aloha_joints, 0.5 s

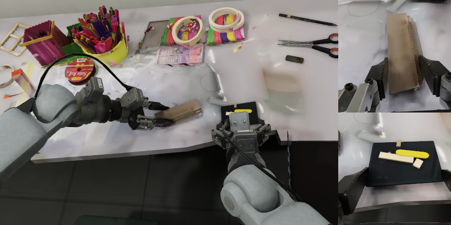R joints -39 54 -22 93 61 -19 37, 605 -132 12, 79 10 -60, 12 -99 0, 91. L joints 10 -57 39 -60 -36 12 43, 619 56 17, 28 -69 -67, -93 -38 0, 38. Camera 146 -198 851, 48 25 -84, 12 -97 -22
[0.178, -0.987, 0.683, -1.048, -0.626, 0.208, 0.742, 0.38, -0.686, 0.945, -0.383, 1.624, 1.062, -0.338, 0.650, 0.90]

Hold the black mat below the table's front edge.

[0.178, -0.988, 0.684, -1.046, -0.625, 0.208, 0.743, 0.24, -0.681, 0.953, -0.392, 1.600, 1.051, -0.326, 0.637, 0.80]
